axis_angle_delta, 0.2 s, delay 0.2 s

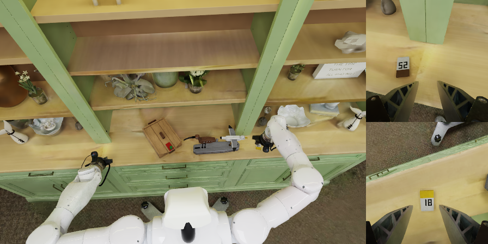R 487 -486 68, 16 -5 -99, 32 95 1, 44. L 465 478 60, 66 13 -74, 18 -98 -1, 28. Camera -85 4 1265, 54 -2 -84, -7 -100 -2

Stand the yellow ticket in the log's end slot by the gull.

right position: 0.5 -0.3 -0.2; rotation: -0.96 -0.29 -0.01 0.7; gripper: 4.5
left position: 0.7 3.1 -0.3; rotation: 0.19 0.21 0.96 5.9; gripper: 3.0
